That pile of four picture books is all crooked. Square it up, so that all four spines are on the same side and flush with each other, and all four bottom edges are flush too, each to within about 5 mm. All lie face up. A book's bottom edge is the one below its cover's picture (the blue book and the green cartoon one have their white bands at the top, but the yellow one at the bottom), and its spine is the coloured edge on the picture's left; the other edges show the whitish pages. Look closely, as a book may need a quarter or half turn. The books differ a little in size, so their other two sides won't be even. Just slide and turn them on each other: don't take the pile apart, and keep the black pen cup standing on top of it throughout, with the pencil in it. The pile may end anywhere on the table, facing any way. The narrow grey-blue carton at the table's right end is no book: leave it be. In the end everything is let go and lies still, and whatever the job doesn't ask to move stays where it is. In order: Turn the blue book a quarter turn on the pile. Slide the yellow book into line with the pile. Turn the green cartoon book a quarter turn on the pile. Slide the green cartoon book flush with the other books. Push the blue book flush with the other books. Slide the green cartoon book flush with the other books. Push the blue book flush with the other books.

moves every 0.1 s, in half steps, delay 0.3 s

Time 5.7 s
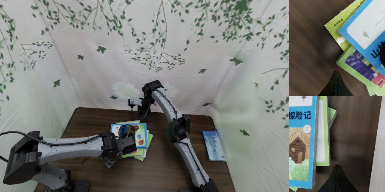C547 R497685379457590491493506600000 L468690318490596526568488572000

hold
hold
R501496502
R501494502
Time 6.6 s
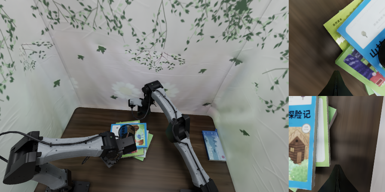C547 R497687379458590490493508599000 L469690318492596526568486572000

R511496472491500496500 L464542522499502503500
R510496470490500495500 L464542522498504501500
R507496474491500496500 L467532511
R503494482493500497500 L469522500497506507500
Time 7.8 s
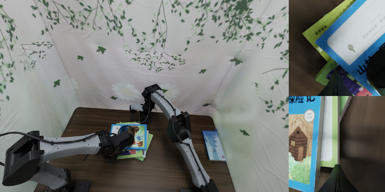C547 R501694372465591478494522597000 L469695326502595530566476571000

R511498495 L479512508
R516498488 L490498518
R523498483503510489500 L494492525505496492500
R525496484503520482500 L496490524510490486500
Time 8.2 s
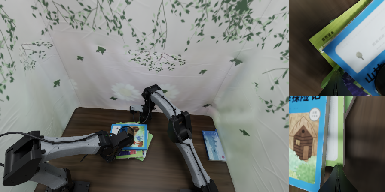C547 R501694370465591477494522597000 L466698326498596529567480572000

R524494485506528475500 L498486527513486480500
R522492486505532471500 L500480533517482475500
R523492481503536467500 L501478535516480473500
R523494481501536468500 L502478534516478473500
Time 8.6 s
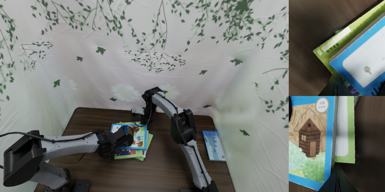C547 R504695366468592477499524597000 L462700328498596528564479574000

R523496481500538467500 L502478534512478471500
R521496480500538469500 L501478535511478469500
R521498477498538471500 L498478539509482469500
R523496473496540472500 L495478541506484468500
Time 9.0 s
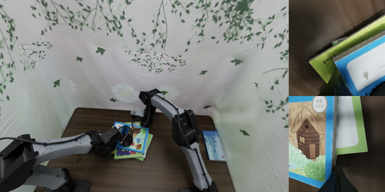C547 R507694361480596480518524595000 L460700333506594534554468578000

R518496472495542482500 L501474547498496475500
R513494473497544492500 L511472552492510484500
R510492470499546498500 L518470555490522488500
R504492469497548502500 L522464562491528489500
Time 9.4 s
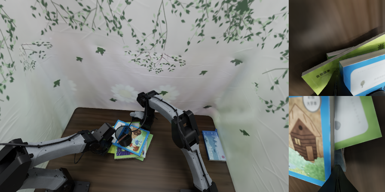C547 R509695356490597479538524589000 L456700338514592537540461583000

R499492465496548505500 L526462559494530490500
R497494464494548506500 L530464559495532492500
R494492461495548508500 L533464560496532493500
R490492461495548508500 L534464561497532492500
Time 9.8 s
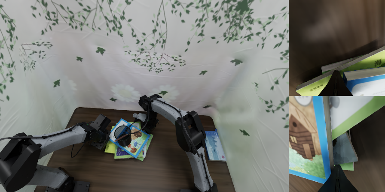C547 R511695351488597479558524578000 L453700344517595526543469585000

R487492464495544508500 L535464559505538492500
R484492467497542507500 L537466555510544489500
R486494474498538504500 L536466550514550489500
R488496477501536502500 L537468548514552489500
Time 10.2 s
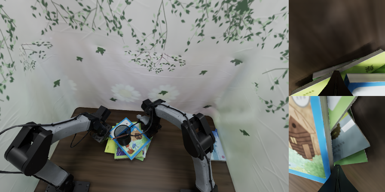C547 R512695344482597482574526562000 L453700350518597515554477581000

R487496480501534502500 L537468548514552489500
R487496480501534502500 L539468547516552488500
R486496481501534502500 L540468545516552488500
R484496479499534503500 L543468542516550488500
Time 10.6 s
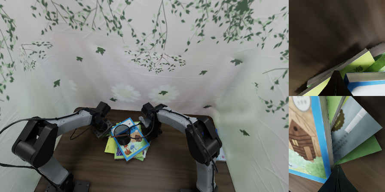C547 R511696339479596485584526548000 L455700354522597512570475567000

R488496489501524502500 L538468535513538487500
R487496491502522503500 L539468532513534487500
R487496494502520503500 L538468530513532487500
R486494490502520503500 L538468530513532487500
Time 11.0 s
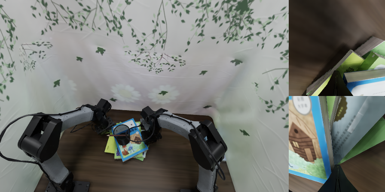C547 R509696335477596487590526534000 L457699358527596509583472549000

R488494496502516503500 L534470528511526488500
R489496497504516502500 L534470524511526488500
R486496497504518502500 L532468520510528489500
R487496494504520502500 L531468519510532489500
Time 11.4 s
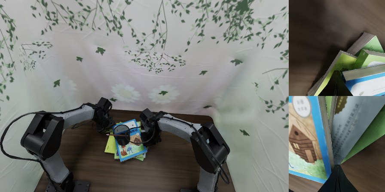C547 R508696333475596489593527526000 L459699359530595508588469536000

R490496499506516501500 L529470520510524489500
R494496506506510501500 L527470521510516489500
R496496509506506501500 L527472521508508490500
R497496511506504501500 L527472521507506489500
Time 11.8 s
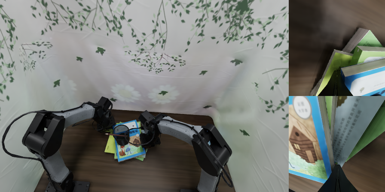C547 R507696330474596490594528518000 L459699359532595505591468525000

R497496511506502501500 L527472521507504489500
R497496511507502500500 L526472519505504490500
R498498508 L522476517506504491500
R500498507 L517482513506502494500
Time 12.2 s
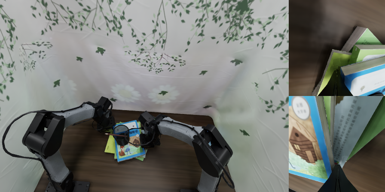C547 R506696330473596491595528516000 L460699359533594504592467521000

R502500503 L510490505
R502500503 L508494505
L505494504
L504496502
